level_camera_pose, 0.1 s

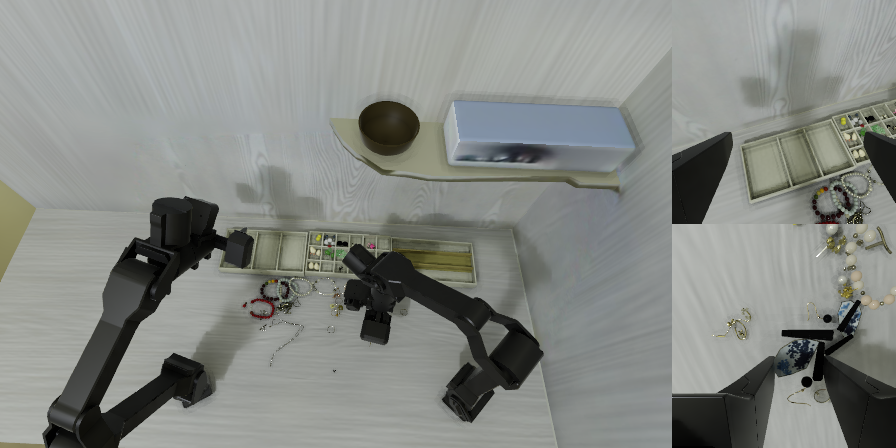R 123 928 274, 2 100 -2, 24 1 97, 29. L -215 691 381, 26 62 74, 94 1 -34, 86. Camera 986, 2 87 49, 100 -2 0
R531732319502600498524501597029 L446673345526562574594501466086

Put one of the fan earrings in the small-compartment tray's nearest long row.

R531732320502600499525501597023
